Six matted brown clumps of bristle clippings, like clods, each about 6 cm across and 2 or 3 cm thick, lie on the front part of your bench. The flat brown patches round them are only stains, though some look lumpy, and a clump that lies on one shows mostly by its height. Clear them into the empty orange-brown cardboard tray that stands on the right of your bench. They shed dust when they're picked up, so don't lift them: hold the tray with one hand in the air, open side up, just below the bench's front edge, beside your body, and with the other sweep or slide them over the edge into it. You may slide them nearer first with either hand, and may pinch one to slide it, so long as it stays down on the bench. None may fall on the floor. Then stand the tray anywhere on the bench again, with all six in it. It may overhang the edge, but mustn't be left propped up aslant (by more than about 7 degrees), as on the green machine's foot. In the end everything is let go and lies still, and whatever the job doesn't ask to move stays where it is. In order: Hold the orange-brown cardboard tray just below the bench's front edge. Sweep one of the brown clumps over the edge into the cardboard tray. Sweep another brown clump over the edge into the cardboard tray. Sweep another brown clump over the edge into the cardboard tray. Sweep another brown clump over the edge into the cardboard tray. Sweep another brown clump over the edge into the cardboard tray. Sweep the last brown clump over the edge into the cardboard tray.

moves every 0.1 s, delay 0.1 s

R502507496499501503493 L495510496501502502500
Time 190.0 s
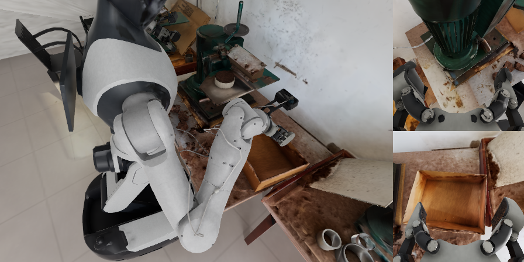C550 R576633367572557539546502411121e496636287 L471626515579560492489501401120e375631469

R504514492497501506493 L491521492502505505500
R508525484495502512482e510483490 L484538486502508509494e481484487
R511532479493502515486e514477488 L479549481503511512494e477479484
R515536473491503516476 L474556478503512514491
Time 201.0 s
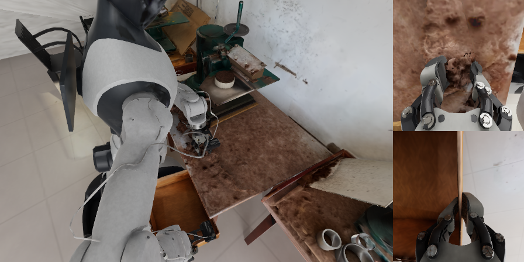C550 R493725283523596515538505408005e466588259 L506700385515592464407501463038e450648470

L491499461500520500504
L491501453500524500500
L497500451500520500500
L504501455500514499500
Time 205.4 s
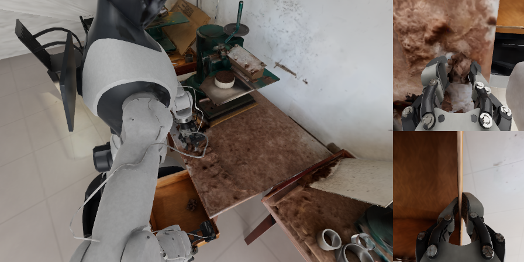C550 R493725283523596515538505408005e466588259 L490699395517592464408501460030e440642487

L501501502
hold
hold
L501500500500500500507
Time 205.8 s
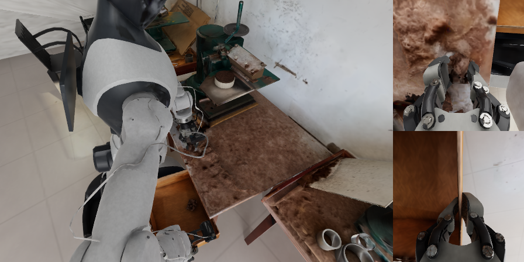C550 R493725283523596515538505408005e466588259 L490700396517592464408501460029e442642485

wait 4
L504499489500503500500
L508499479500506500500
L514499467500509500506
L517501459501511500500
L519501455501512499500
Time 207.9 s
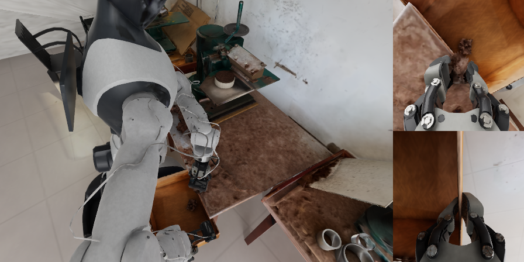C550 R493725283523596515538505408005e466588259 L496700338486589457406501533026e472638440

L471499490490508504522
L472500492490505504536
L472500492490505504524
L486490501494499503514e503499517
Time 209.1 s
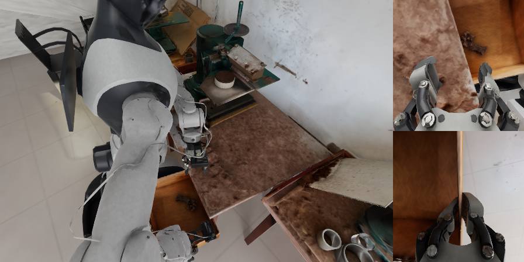C550 R493725283523596515538505408005e466588259 L498691358512585448402501479068e460644464

L506497541503483501500
L499498553504491501505
L493499564505496502505
L491499569505497502507
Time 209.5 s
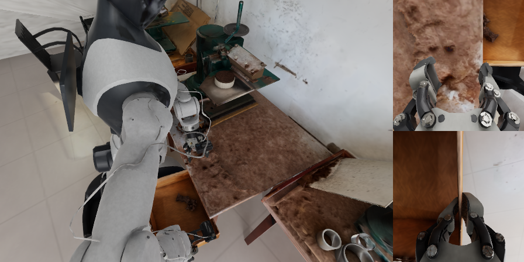C550 R493725283523596515538505408005e466588259 L498691376518587455407501464071e452644475

L490499570505497501505
L489499568504498501506
L489499565504498502500e462476539
L492499550504498501500e469482526
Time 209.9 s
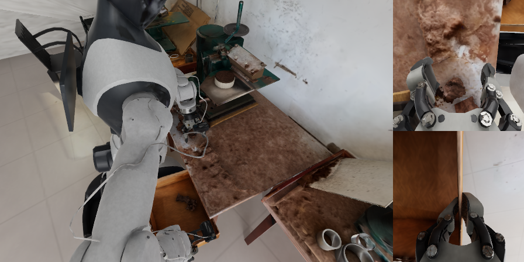C550 R493725283523596515538505408005e466588259 L494690404517591461408501462078e441636494

L493499535503498501500
L495499516
L498500504
L498500498
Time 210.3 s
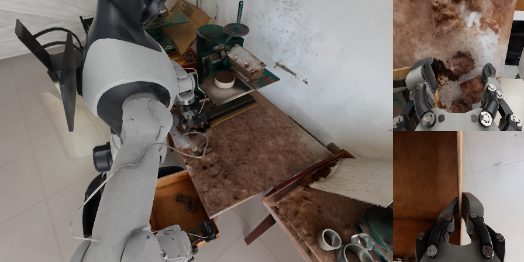C550 R493725283523596515538505408005e466588259 L493690417517592465409502460079e433630501

L498500498
L498500499
L498500499
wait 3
L500509498
L500519497
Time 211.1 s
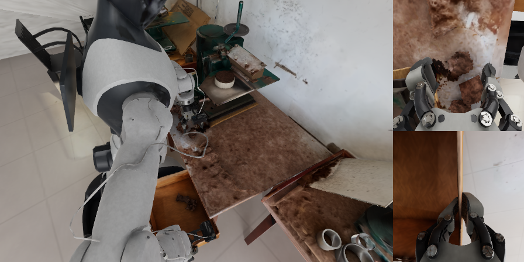C550 R493725283523596515538505408005e466588259 L493691416517592465408502460079e433631501

L499525497
L499525497
L499515499500500501460
L499505500500500501460
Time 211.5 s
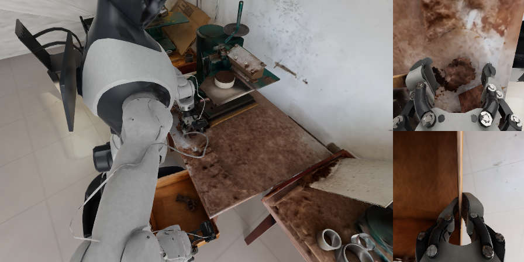C550 R493725283523596515538505408005e466588259 L492699415517592465408501460067e433633499

L500501500500500500460
L500501501500499500478
L500501501500499500483
L500501501500500500484
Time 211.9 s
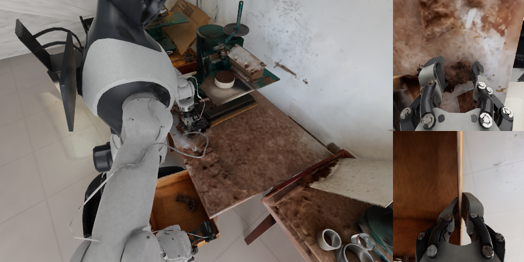C550 R493725283523596515538505408005e466588259 L492700415517592465408501460043e433633498

L501500500500500500484
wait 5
L501499488
L501499475500502500490
L501499458499504500490
L503500450500504500490
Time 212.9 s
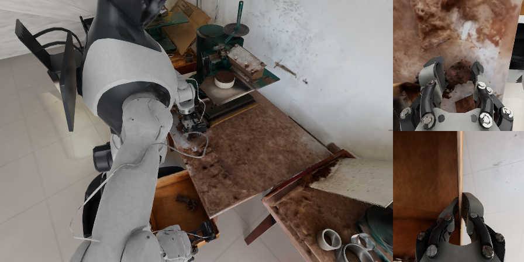C550 R493725283523596515538505408005e466588259 L493700406516592465408501461043e438638492

L506500446499506500490
L508500446499508500490e526520457
L513500449500511500490e529514456
L514500448500513500490
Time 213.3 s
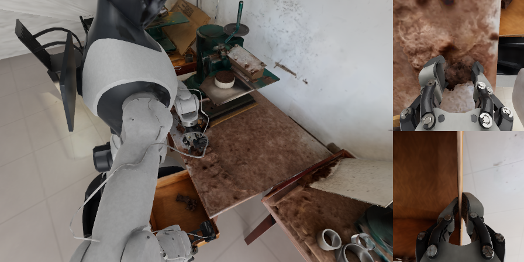C550 R493725283523596515538505408005e466588259 L496700387512592463405501470043e447645478

L517500450500514499490
L517501450500514500490
L517501453500512500490
L515500456500510499490
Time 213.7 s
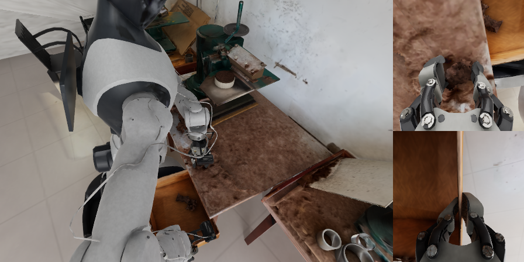C550 R493725283523596515538505408005e466588259 L503700364504592461400501491043e461645458

L509500456500511500490
L505501456500511500490
L491501463498516500490
L478500471496522500490
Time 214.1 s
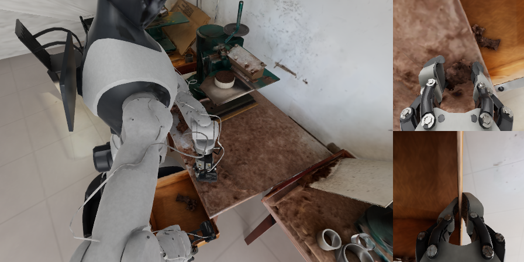C550 R493725283523596515538505408005e466588259 L504700346497591459401501510043e469641444

L471501479496522501490
L469500483496521501490
L469500487493514502514
L472499489490508504512
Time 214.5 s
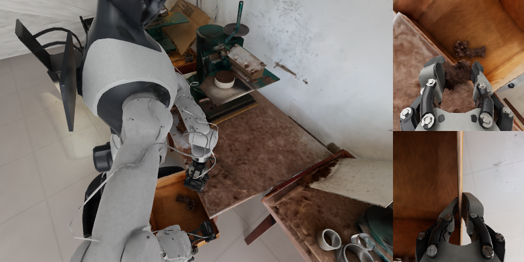C550 R493725283523596515538505408005e466588259 L493699338484588455407502537044e471640440

L471499491489506505537e501501513
L472498491490505505530e503498512
L488490503495500502518
L501481512499493500500
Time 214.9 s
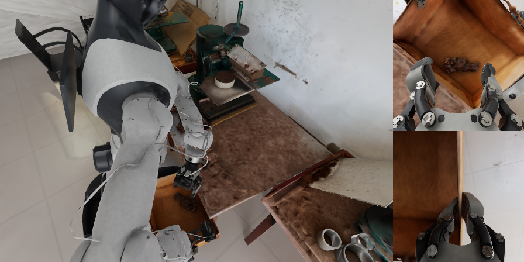C550 R493725283523596515538505408005e466588259 L484698336476580445409500541081e470640446

L512480522501484499500
L517484528502478499500
L518491533503474500500
L518493533502473501500
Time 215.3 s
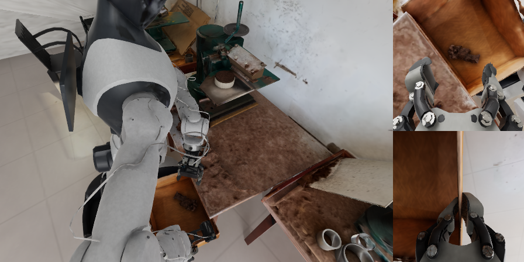C550 R493725283523596515538505408005e466588259 L490693346492582444401501516081e467642455

L516495534503473500500
L516495535503473500500
L509495536502479501500
L505496540503483501500
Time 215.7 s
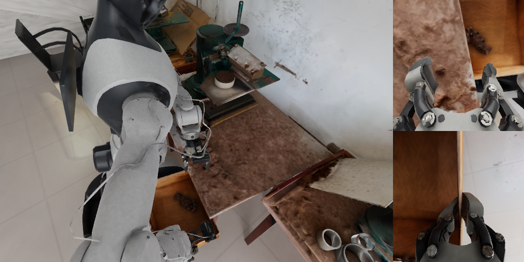C550 R493725283523596515538505408005e466588259 L497691361513585449403501476081e457645466

L496497551503489500500e471500534
L487498560502494501500e465494545
L481500565503496502500
L479498565503496501500
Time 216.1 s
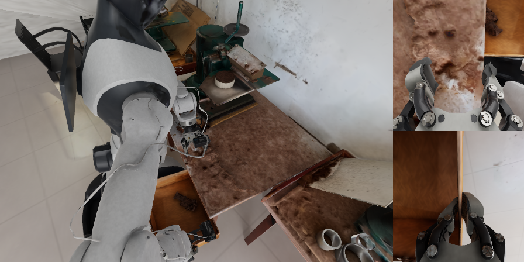C550 R493725283523596515538505408005e466588259 L495691383519588456407501462081e446643481

L475498564503498501507
L472499563504500502507
L472499561504500502509e454464538
L473498559504500501506e453459533
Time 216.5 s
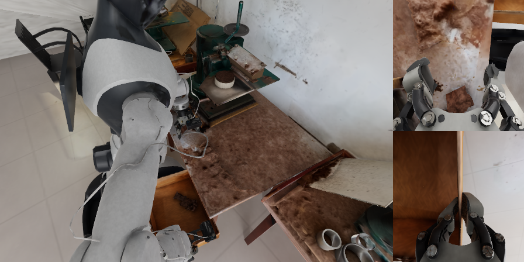C550 R493725283523596515538505408005e466588259 L484691413518591462408501460089e429630501

L478499545503500501505
L484499532
L491499514
L496500504
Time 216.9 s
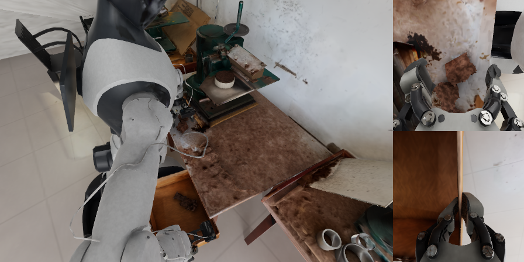C550 R493725283523596515538505408005e466588259 L478691428517592465409502460093e418618509

L499498498
L499498498
L499499498
L499499499
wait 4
L499509501
L498519502
L497526503
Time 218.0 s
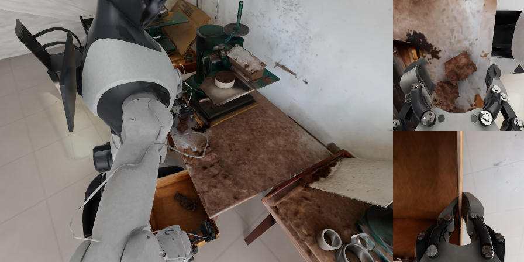C550 R493725283523596515538505408005e466588259 L478692427518592464408502460093e417618510

L497526503
L497515502501499502460
L497506501501500502460
L500501500500500500460
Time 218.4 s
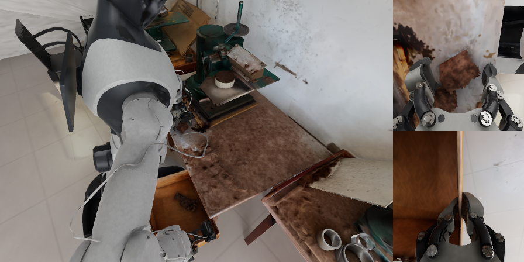C550 R493725283523596515538505408005e466588259 L477699428517592465408501460062e417620508

L501501501500500500474
L500502502500500500484
L500502502500500500487
L500501501500500500487
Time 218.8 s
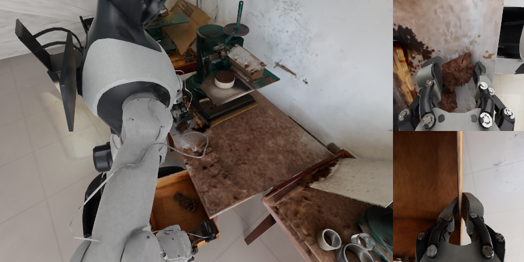C550 R493725283523596515538505408005e466588259 L477699428517592464408501460050e417620508

L500500501500500500487
hold
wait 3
L506500488
L511499475500501500490
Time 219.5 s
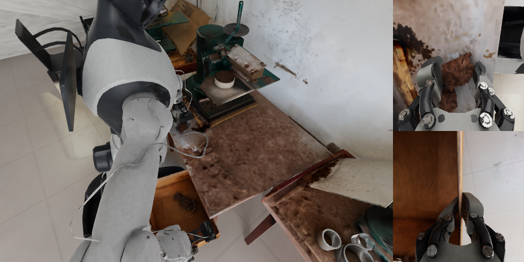C550 R493725283523596515538505408005e466588259 L477700428517592465408501460049e418621508

L517498460500502500490
L521499453500503500490
L523499448499503500490
L523499449499503500490e528537457
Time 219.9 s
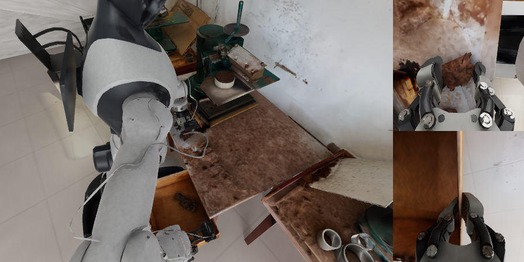C550 R493725283523596515538505408005e466588259 L484700412515592465407501463049e428634498

L522499448499505500490e528532455
L521500448499505500490
L521500449500509499490
L520500449500513499490
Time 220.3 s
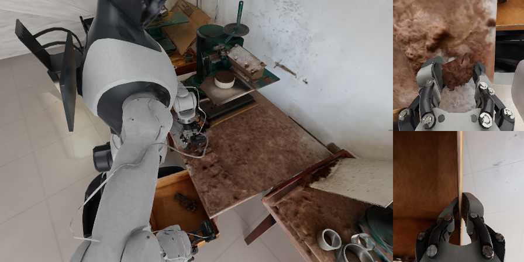C550 R493725283523596515538505408005e466588259 L493700391512592463404501471049e441645480

L519499450500514500490
L519500450500513500490
L518500452500512500490
L515500454500511500490
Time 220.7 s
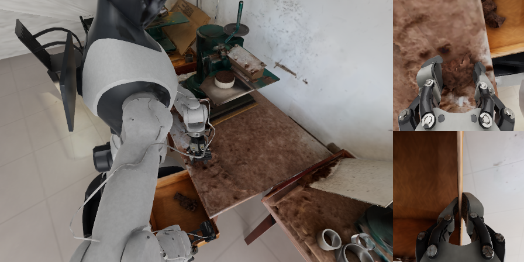C550 R493725283523596515538505408005e466588259 L501700368504592461400501492049e457647461

L511500455501511500490
L507500454500511500490
L493500461498516500490
L479500470497522501490
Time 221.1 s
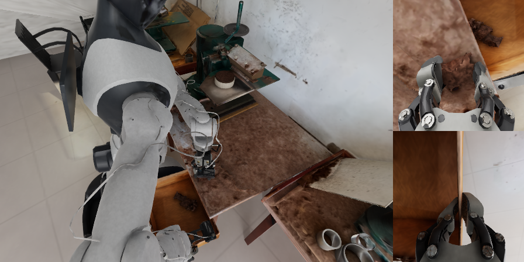C550 R493725283523596515538505408005e466588259 L504700352498592460400501508049e466644447

L471500478496522501490
L469499481495520501490
L469500486493514502514e507495504
L472498488490507504514e505497511
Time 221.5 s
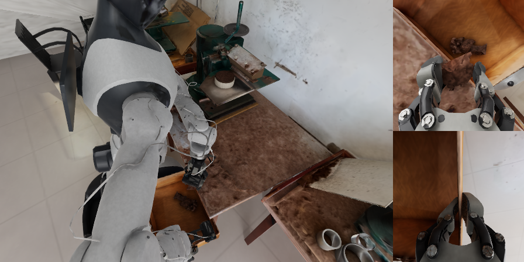C550 R493725283523596515538505408005e466588259 L492700342483588456407501537050e468642443

L475499493490505504537
L475499493490505504529
L486489501494499503517
L499479510499493501500e504496522
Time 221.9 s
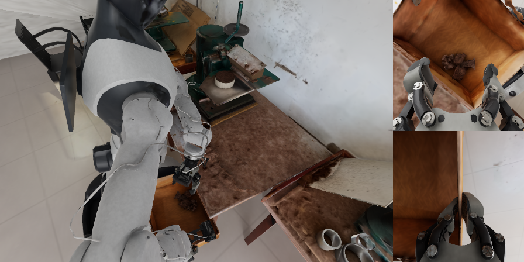C550 R493725283523596515538505408005e466588259 L483699339475580446410501543086e468642448

L513479520501483499500e499498531
L520486530503477498500
L519491535503474500500
L519492534503473501500
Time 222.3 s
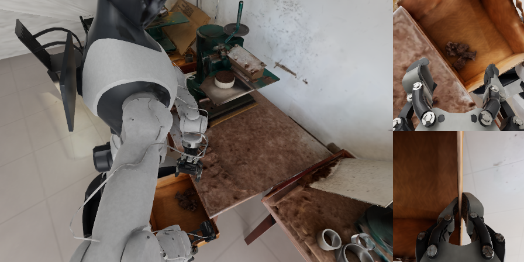C550 R493725283523596515538505408005e466588259 L490693351494582444401501512087e464643460

L518494535503472500500
L517494535503472500500e469511517
L509495538503478501500e470508518
L503496540502482501500
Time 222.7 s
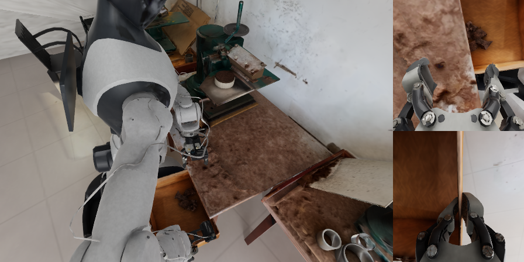C550 R493725283523596515538505408005e466588259 L496691365513585449403501477087e455645469

L495497553503488501500
L486498562503494502500
L483499568503495501500
L482498567503496501500
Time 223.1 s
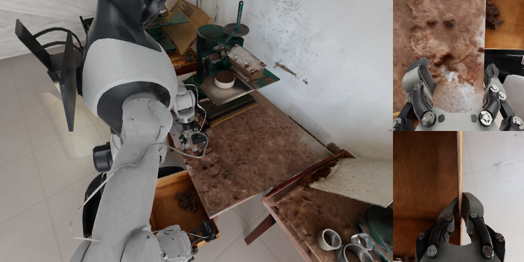C550 R493725283523596515538505408005e466588259 L493691392520588456408501462087e441640487

L480498567503498502500
L482498567503499501500e452463541
L482499569503499501500e451457536
L480499568503499501500
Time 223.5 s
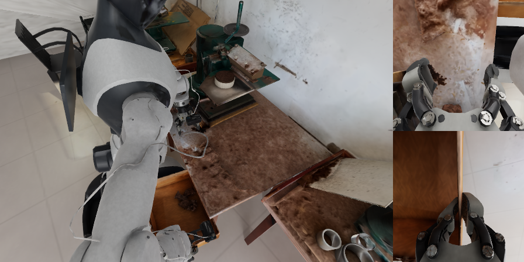C550 R493725283523596515538505408005e466588259 L485690419518590460408501460087e424624505

L481500568503499501500
L482500565503499502500
L486500551504500502500
L490500537503500501500
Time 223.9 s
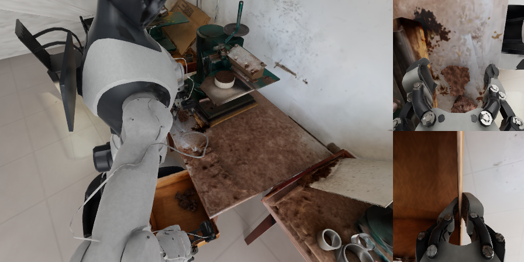C550 R493725283523596515538505408005e466588259 L478690444517592464408501460087e412605514

L495500518
L498501507
hold
hold
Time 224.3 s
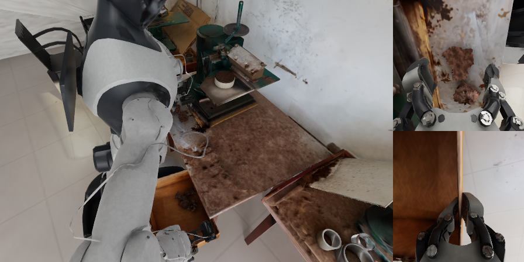C550 R493725283523596515538505408005e466588259 L477690449516592465408501460087e410600515

L501509498
L501519496
L500524495
L499524494
L499514496500499500460
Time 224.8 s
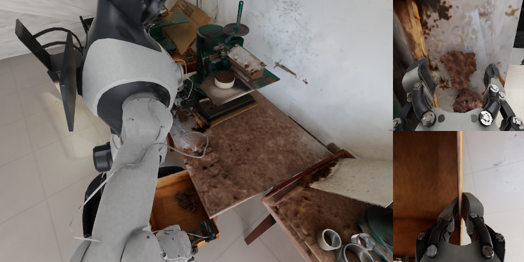C550 R493725283523596515538505408005e466588259 L478698447517592465408502460087e411604514

L498505498500499501460
L499501499500500500460
L500500499499500500475
L500500499499500500484
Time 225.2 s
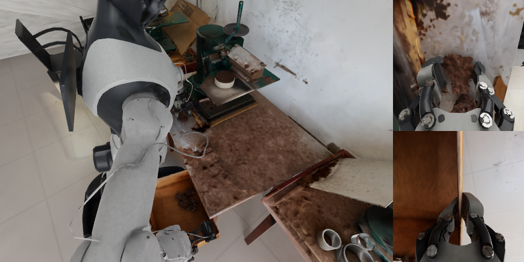C550 R493725283523596515538505408005e466588259 L478699447517592464408502460045e411606513

L499501501500500500487
L499501500500500500492
L499500500500500500493
L500500500500500500493
